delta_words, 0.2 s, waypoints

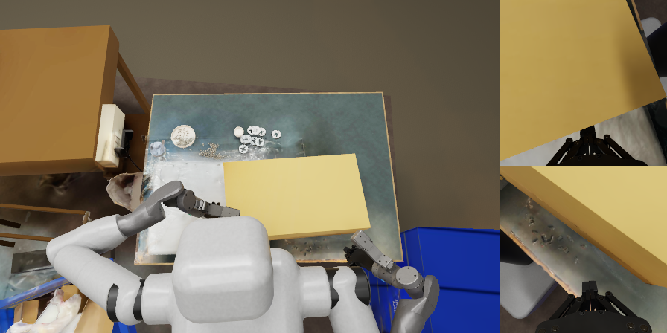R 321 1114 105, -43 80 42, 71 0 71, 0. L -105 1108 209, 41 91 -6, -22 3 -98, 0. Camera 1182, -1 94 34, 100 1 0

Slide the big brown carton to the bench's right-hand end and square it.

R right 4 up 1 away 5 tipaway 0 L right 9 up 2 near 1 cw 1 tipright 1
